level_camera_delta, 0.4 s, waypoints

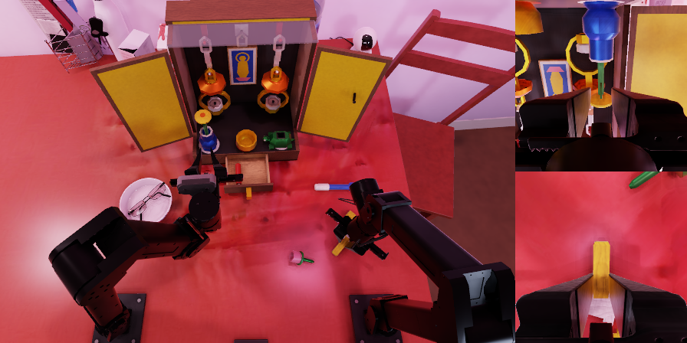R 244 845 192, -14 99 -7, -74 -6 67, 16. L -112 709 384, -9 0 100, -100 0 -9, 23. Camera 861, 2 90 43, 100 -2 0

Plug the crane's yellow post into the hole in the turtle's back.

R502463497498501500484 L500501500501500499501
